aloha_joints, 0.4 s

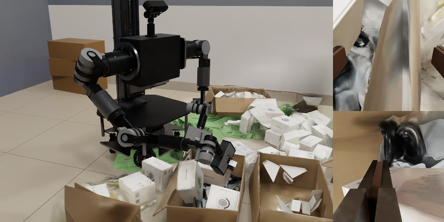R joints 146 -92 -117 -38 59 77 13, 667 -50 159, 4 64 -76, 4 -77 -64, 0. L joints -98 -101 158 -94 -7 59 -21, 458 -104 166, 22 -71 -67, -79 -54 31, 73. Torso joints 40. Base. Camera 1302 -1250 947, -62 70 -34, 75 67 0
[-1.718, -1.757, 2.757, -1.634, -0.120, 1.031, -0.362, 0.99, 2.550, -1.613, -2.047, -0.665, 1.028, 1.346, 0.231, 0.00, 0.040, 0.000, 0.000, 0.000]

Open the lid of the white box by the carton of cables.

[-1.666, -1.764, 2.732, -1.668, -0.064, 1.053, -0.359, 1.00, 2.560, -1.605, -2.045, -0.645, 1.046, 1.365, 0.184, 0.00, 0.040, 0.000, 0.000, 0.000]
